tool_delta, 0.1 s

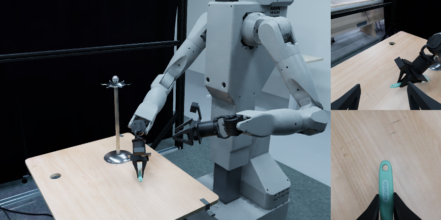R -108 725 1167, 7 79 -61, -100 1 -10, 17. L 43 483 1064, -94 26 21, 22 1 98, 58. Base. Camera 775, 0 34 94, 100 0 0

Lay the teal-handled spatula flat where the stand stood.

R497516509500496501483 L500500500500500500500 B500500500
